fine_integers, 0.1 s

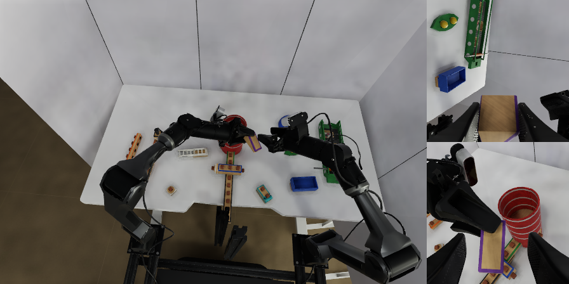R 276 -95 313, 54 67 -51, 63 -72 -29, 54. L 299 -40 259, 11 -94 -33, 9 -32 94, 31. Camera -149 49 993, 49 3 -87, 7 -100 1
27648,-9455,31287,-22347,-6378,-10760,5421,29902,-3998,25918,19020,1670,437,3114

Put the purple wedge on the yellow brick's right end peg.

27657,-9452,31290,-22348,-6376,-10760,5574,31815,-3765,28365,17673,3351,129,0
